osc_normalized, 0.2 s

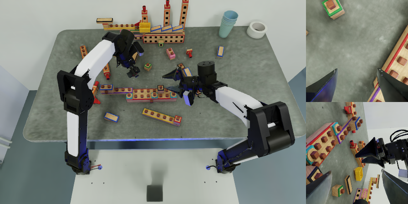R 330 -63 167, 27 90 -35, 21 30 93, 65. L 440 101 112, 18 -17 -97, -87 -49 -7, 54. Camera -125 -9 823, 48 1 -88, -1 -100 -1

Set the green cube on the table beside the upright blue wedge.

[0.000, 0.000, 0.000, 0.000, 0.000, 0.000, -0.49, 0.115, -0.075, -0.029, -0.110, -0.065, 0.197, -0.22]
